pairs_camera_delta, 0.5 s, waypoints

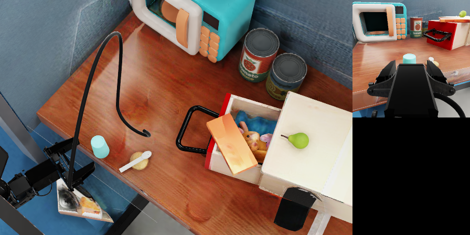R -181 73 920, 81 -50 31, 58 74 -34, 53. Camera 915, 0 -41 -91

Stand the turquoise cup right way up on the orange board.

position x=+28 y=-10 z=+27 rotation rx=+0.0 ry=-0.4 rz=+0.1 grip=+1
